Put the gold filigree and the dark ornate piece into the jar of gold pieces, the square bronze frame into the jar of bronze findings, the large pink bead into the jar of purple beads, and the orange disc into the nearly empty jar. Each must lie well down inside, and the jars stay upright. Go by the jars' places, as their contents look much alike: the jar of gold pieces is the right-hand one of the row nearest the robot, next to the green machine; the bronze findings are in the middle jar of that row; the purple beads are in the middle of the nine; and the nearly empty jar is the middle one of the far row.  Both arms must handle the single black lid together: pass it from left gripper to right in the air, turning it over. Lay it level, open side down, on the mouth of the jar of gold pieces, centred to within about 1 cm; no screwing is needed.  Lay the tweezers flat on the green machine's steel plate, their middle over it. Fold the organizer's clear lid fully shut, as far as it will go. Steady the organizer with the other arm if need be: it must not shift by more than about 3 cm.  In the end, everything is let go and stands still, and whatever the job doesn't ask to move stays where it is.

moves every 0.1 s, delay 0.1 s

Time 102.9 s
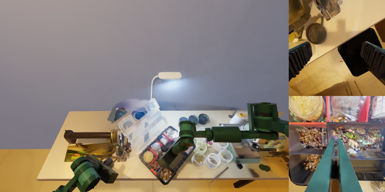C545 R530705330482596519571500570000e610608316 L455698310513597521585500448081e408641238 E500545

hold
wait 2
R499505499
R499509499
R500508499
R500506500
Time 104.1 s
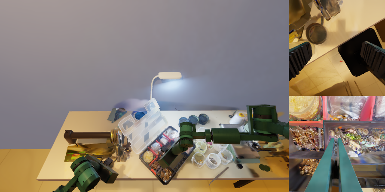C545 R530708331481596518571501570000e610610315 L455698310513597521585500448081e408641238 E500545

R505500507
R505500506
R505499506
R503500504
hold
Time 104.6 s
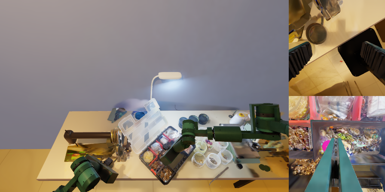C545 R533709334482597518571500570000e612609316 L455698310513597521585500448081e408641238 E500545

R500495500500500500538
R500489500500500500538
R499488498500500500530
R497489497500500500519
R496489497500500500507
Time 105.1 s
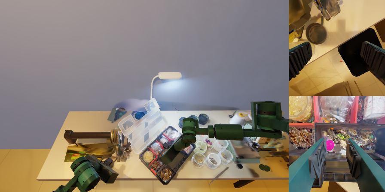C545 R533705334482597518571500570034e612607317 L455698310513597521585500448081e408641238 E500545

R497489497
R498496498
R499502500
R500504500
R500504500
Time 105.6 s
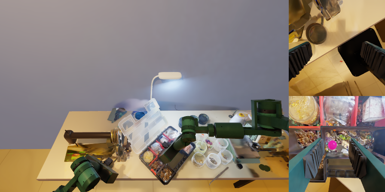C545 R532702333481596519571500570038e612606318 L455698310513597521585500448081e408641238 E500545

R500504500
R500503500
R501503500
R500503500
R500504500
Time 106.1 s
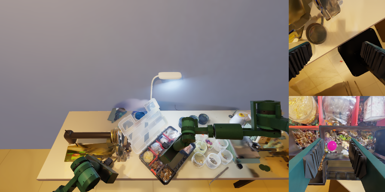C545 R532703333481596519571500570038e612607317 L455698310513597521585500448081e408641238 E500545

R500504500
R500504500
R500503500
hold
hold
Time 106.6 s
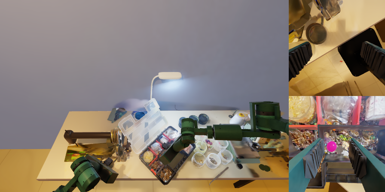C545 R532705333481596519571500570038e611608316 L455698310513597521585500448081e408641238 E500545

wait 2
R500500499500508500500
R500499499500516500500
R500498499500518500500
R500498499500518500500
R500499499500518500500
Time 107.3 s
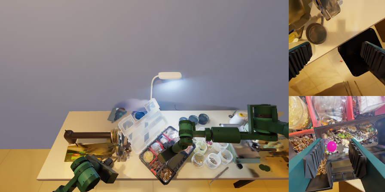C545 R532705333486596523586500552038e609610315 L455698310513597521585500448081e408641238 E500545

R500499499500518500500
R499498499500518500500
R499498499500518500500
R499498499500518500500
R500498499500518500500
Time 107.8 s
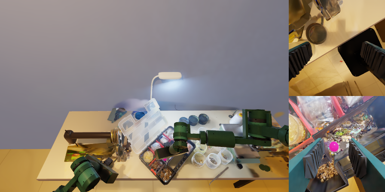C545 R532704333495596526598500518038e603613312 L455698310513597521585500448081e408641238 E500545

R500499498500518500500
R500499498500518500500
R499498499500517500500
R499498499500517500500
R500498499500518500500
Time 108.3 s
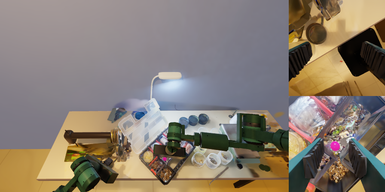C545 R532703332504596526599500484038e597616309 L455698310513597521585500448081e408641238 E500545

R500499499500518500500
R499499498500518500500
R499498498500518500500
R499498499500518500500
R500498499499518500500
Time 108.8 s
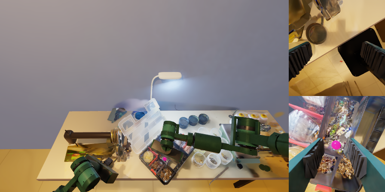C545 R532702331513596523587501450038e591617306 L455698310513597521585500448081e408641238 E500545

R500498498499518500500
R500499498500519500500
R499501499500510500500
R499503500
R500503500
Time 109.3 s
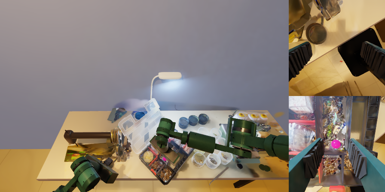C545 R532702331518597518570500429038e585618304 L455698310513597521585500448081e408641238 E500545

R500503500
R500504500
R500503500
R500502500
R500503500
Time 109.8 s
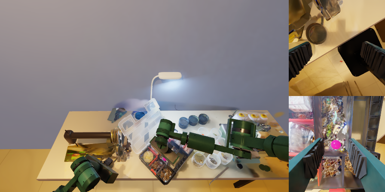C545 R532704331518597518570500429038e585618303 L455698310513597521585500448081e408641238 E500545

R500504500
R500503500
R500503500
R500502500
hold
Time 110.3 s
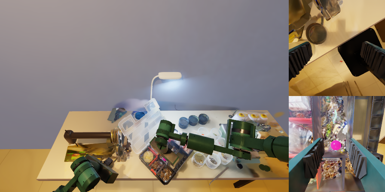C545 R532705331518597518570500429038e585618303 L455698310513597521585500448081e408641238 E500545

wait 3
R500502500500500500495
R499504501500500500495
R499507501500500500494
R500509500500500500494
R500510500500500500494
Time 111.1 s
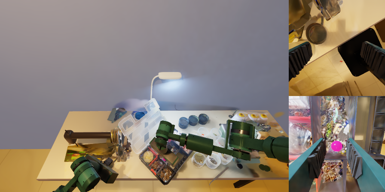C545 R532707331518597518570500429031e584618302 L455698310513597521585500448081e408641238 E500545

R500510500500500500495
R500509500
R500509500
R499506500
hold
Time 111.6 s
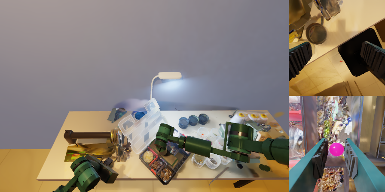C545 R532712331519597518570500429026e583619301 L455698310513597521585500448081e408641238 E500545

R500500500500500500495
R501500500500500500495
R500500500500500500494
R500500500500500500495
R500500500500500500495
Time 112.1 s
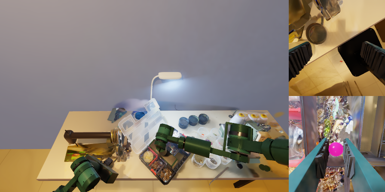C545 R532713331518597518570500429022e582619300 L455698310513597521585500448081e408641238 E500545

R500496500500500500507
R500492500
R500489500
R500488500
R500487500
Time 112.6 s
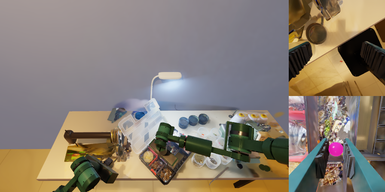C545 R532709330518597518571500429022e583619301 L455698310513597521585500448081e408641238 E500545

R501487500
R500487500
R500487500
R500486500
R501486501
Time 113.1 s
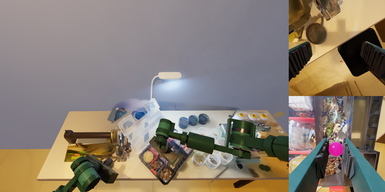C545 R532702330518597518571500429022e585618303 L455698310513597521585500448081e408641238 E500545

R500493501
hold
hold
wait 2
R505502501e505502500
R519506505497499501500e520506501
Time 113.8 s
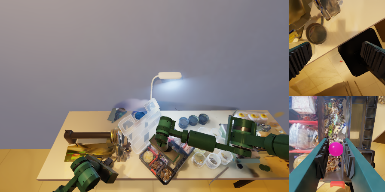C545 R532699331518597518571500429022e588617304 L455698310513597521585500448081e408641238 E500545

R538511512495498502500e538510502
R556513519494497502500e555511501
R571510524495496502500e566509498
R582503529498496502500e575504494
R589496532501494501500e578497491
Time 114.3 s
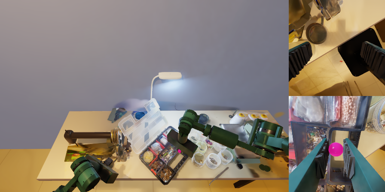C545 R559703340513598511576498435022e612621304 L455698310513597521585500448081e408641238 E500545

R590487532503492500500e575491488
R584480529505492498500e568485487
R573477525506492497500e556482488
R556479519505493497500e542484490
R532487510503496498500e523490494
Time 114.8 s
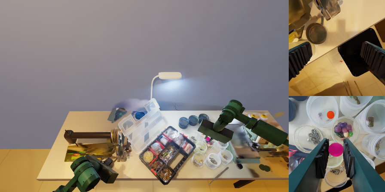C545 R601695355513597521585500447022e646616298 L455698310513597521585500448081e408641238 E500545

R512495503e509496498
R503499501
hold
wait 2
R499503500
R499505500
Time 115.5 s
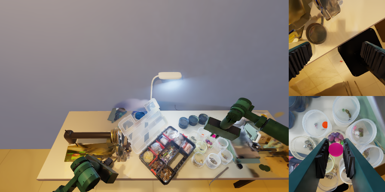C545 R607692357513596523586500449022e651613297 L455698310513597521585500448081e408641238 E500545

R499506500
R500505500
R500504500
R500504500
R500504500
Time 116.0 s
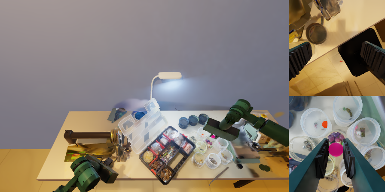C545 R607695357513596523586500449022e650614296 L455698310513597521585500448081e408641238 E500545

R500504500
R500504500
R500503500
R500503500
R500504500
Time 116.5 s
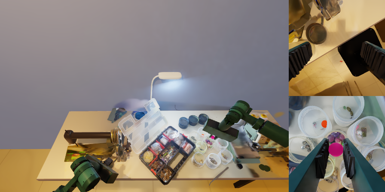C545 R607697357513597523586500449022e650615296 L455698310513597521585500448081e408641238 E500545

R499504500
R499504500
R500504500
R500503500
hold
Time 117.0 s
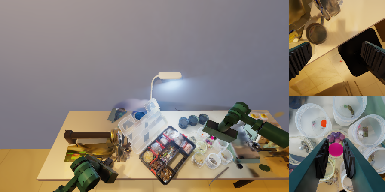C545 R607699357513597523586500449022e649616295 L455698310513597521585500448081e408641238 E500545

hold
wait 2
R499506500
R498511500
R498512499
R499512499
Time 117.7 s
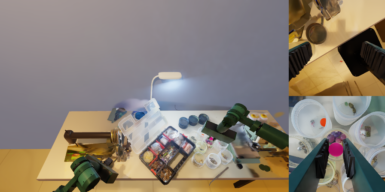C545 R606702357513596523586500449022e648617295 L455698310513597521585500448081e408641238 E500545

R500513500
R500513500
R500513500
R500512500
R500510500
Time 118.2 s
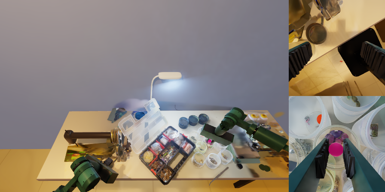C545 R606709357513596523586500449022e646619294 L455698310513597521585500448081e408641238 E500545

R500508500
R500504500
hold
R500500500500500500514
R500500500500500500505
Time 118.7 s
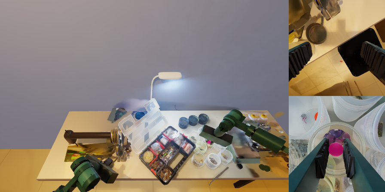C545 R606711357513597523586500449025e645620293 L455698310513597521585500448081e408641238 E500545

hold
hold
hold
hold
R501495501
R502489502
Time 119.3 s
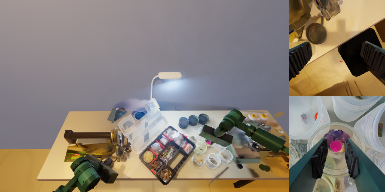C545 R606711357513597523586500449027e645620293 L455698310513597521585500448081e408641238 E500545

R502487502
R500487501
R500488500
R500487500
R500487500
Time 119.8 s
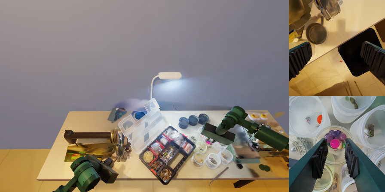C545 R606705356513597522586500450027e647618294 L455698310513597521585500448081e408641238 E500545

R500487500
R499487500500500500511
R499488499500500500511
R499493499
hold
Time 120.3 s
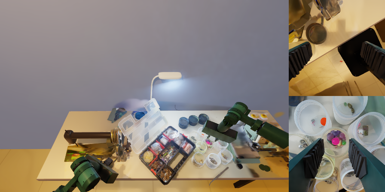C545 R606699356513597522586500450038e649616295 L455698310513597521585500448081e408641238 E500545

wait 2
Re500500500
R500500499500499500500e500501499
R500501498499497500500e500501499
R500502498498495499500e499502499
R499501497498494499500e499503498
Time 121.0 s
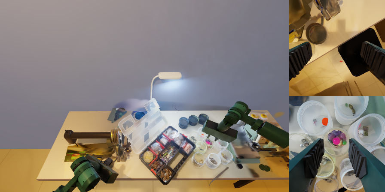C545 R606698356513597522588499452038e649616295 L455698310513597521585500448081e408641238 E500545

R499501495498493500500e500503496
R499502494497491500500e500504496
R499502494497490499500e499504496
R499502494497490499500e499505496
R498503493496488499500e499505495
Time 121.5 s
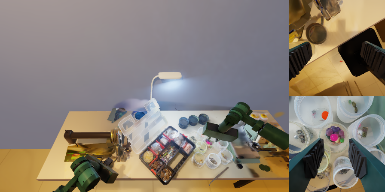C545 R606699354511598519594496467038e649618293 L455698310513597521585500448081e408641238 E500545

R499503492496487500500e499505494
R499502491496486500500e500506492
R499503490496485500500e499506493
R499503491496485500500e499506493
R500503490496484500500e499506492
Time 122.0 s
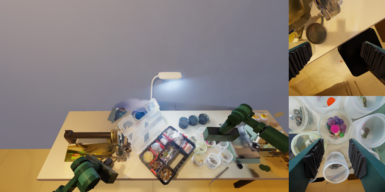C545 R605700349507599514600494494038e649620290 L455698310513597521585500448081e408641238 E500545

R499502489496483501500e499506491
R500502489496483501500e499506491
R501503489496482501500e499506491
R501503489496481501500e499506491
R501502488496481501500e499506490
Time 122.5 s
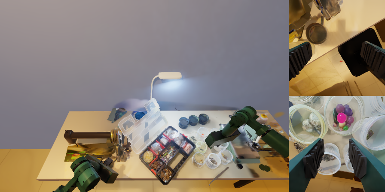C545 R605701344502600507596496529038e648624285 L455698310513597521585500448081e408641238 E500545

R501502488497481502500e499506489
R501502488497480502500e500506489
R502502488497480502500e500506489
R503502488498480503500e500506488
R503502488498480503500e500506488
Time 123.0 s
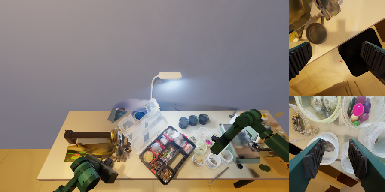C545 R605702338497600501577502563038e648627280 L455698310513597521585500448081e408641238 E500545

R503502488498480503500e500505489
R504501488498480504500e500505488
R504501487499480504500e500505488
R504501488500481503500e500505488
R505501488499481503500e500504489
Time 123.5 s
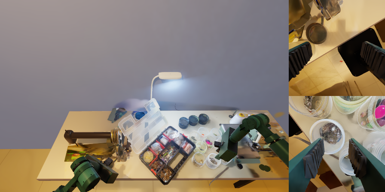C545 R607703331491599496546508588038e648630273 L455698310513597521585500448081e408641238 E500545

R505501488499481504500e500504489
R505500489500481504500e501504488
R506500489501482504500e501504488
R506500489501483504500e501503488
R506500489501483504500e500503489
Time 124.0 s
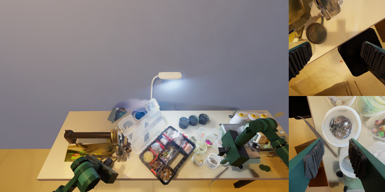C545 R610703325486599492511510599038e648632268 L455698310513597521585500448081e408641238 E500545

R506500490501484504500e500503490
R506500490501485504500e500502491
R505500491501485503500e501502491
R505500491501486503500e500502492
R505499492502487503500e501502491
